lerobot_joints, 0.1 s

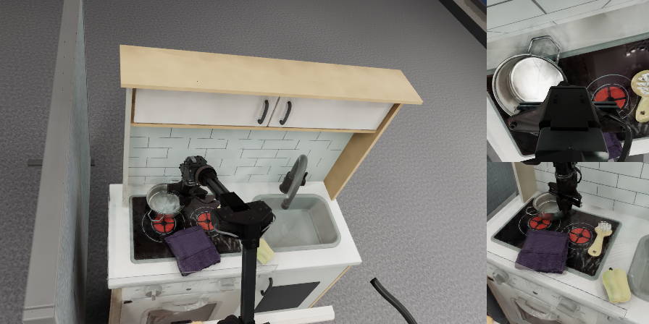R joints 10 29 1 3 58 20, 380 72 36, 3 0 -100, -20 -98 -1, 6. Camera -207 242 887, 62 -30 -73, -18 -95 25
{"j1.pos": 10.3, "j2.pos": 29.0, "j3.pos": 0.5, "j4.pos": 2.9, "j5.pos": 57.6, "j6.pos": 20.3, "grip.pos": 11}

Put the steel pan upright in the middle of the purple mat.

{"j1.pos": 9.8, "j2.pos": 27.3, "j3.pos": 0.4, "j4.pos": 3.8, "j5.pos": 59.1, "j6.pos": 19.1, "grip.pos": 0}
